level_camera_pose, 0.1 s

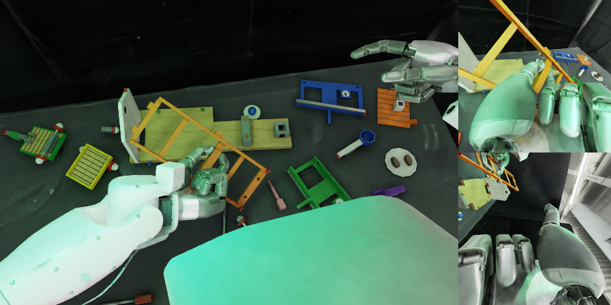R 246 486 370, -96 13 -24, 13 -56 -82, 95, tips -61 -42 198, -63 -158 198, -25 -78 97, -5 -81 91, 14 -86 82. L -26 636 291, 40 2 91, 77 53 -35, 14, tips -43 82 193, -43 105 193, -27 76 99, -5 78 94, 13 84 84. Camera 799, 0 91 42, 100 0 0
R562622342404513476513444418095t500500500i500500500m500500500r500500500l500500500 L494659323540502591577553465014t500500500i500500500m500500500r500500500l500500500

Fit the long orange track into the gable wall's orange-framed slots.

L495660325537506593582546465000
